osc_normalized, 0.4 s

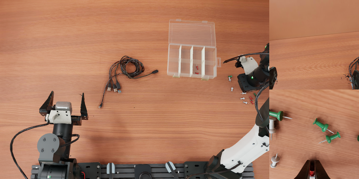R 313 -411 13, -2 0 -100, 20 -98 0, 7. L 244 240 173, 100 -3 -9, -4 -99 -13, 93. Camera 43 19 881, 30 1 -96, -1 -100 -1

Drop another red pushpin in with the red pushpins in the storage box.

[0.104, -0.056, 0.257, -0.002, -0.006, 0.000, 1.00, 0.000, 0.000, 0.000, 0.000, 0.000, 0.000, -1.00]
